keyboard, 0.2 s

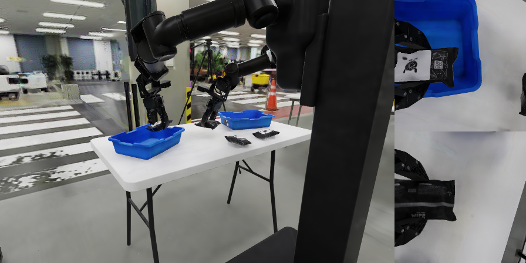R 55 338 1338, -30 93 22, 56 -2 83, 68. L -180 296 1127, 15 96 23, 84 -1 -54, 58. Camera 403, 0 27 96, 100 0 0

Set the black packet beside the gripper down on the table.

R> a1 e6 x41 L> d46 r14 s5 e4 x41
